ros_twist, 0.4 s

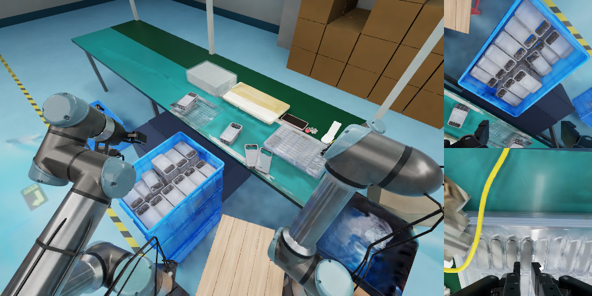R 629 -508 68, 30 30 -91, -76 65 -3, 18. L 373 361 416, 49 -1 -87, 2 100 0, 88. Camera -118 20 960, 65 3 -76, 3 -100 -1

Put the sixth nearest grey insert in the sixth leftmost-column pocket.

right_twist: {linear: {x: 0.002, y: 0.000, z: -0.009}, angular: {x: 0.00, y: 0.00, z: 0.00}}
right_gripper: {position: 0.018}
left_twist: {linear: {x: 0.000, y: 0.000, z: 0.000}, angular: {x: 0.00, y: 0.00, z: 0.00}}
left_gripper: {position: 0.088}
